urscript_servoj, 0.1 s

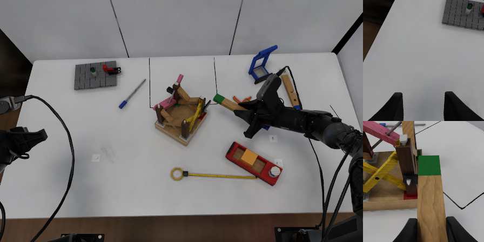R joints -3 97 -44 -88 -46 50, 368 -165 150, 49 69 -53, 80 -60 -4, 22. L joints 15 48 -54 3 54 -3, 240 378 312, 66 20 -72, 29 -96 0, 32. Camera 1 4 861, 43 1 -90, -3 -100 -2
servoj([-0.0494, 1.6970, -0.7634, -1.5313, -0.8013, 0.8653]) # right
rq_move(200) # right
servoj([0.2659, 0.8405, -0.9385, 0.0444, 0.9428, -0.0461]) # left
rq_move(174) # left

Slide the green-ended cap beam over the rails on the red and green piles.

servoj([0.0504, 1.6550, -0.6968, -1.3948, -0.7654, 0.7643]) # right
rq_move(255) # right
rq_move(171) # left
